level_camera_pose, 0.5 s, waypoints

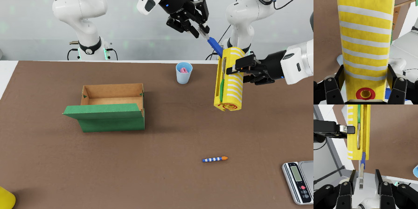R 137 471 626, 68 73 -8, -68 67 30, 36. L 247 570 533, -68 66 33, -72 -69 -9, 69. Camera 896, 0 81 59, 100 0 0
R534618406568573492432567530036 L562643383432566533428431491069

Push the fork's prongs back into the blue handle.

R538614421560574470432567530021 L562643383432566533429431492029
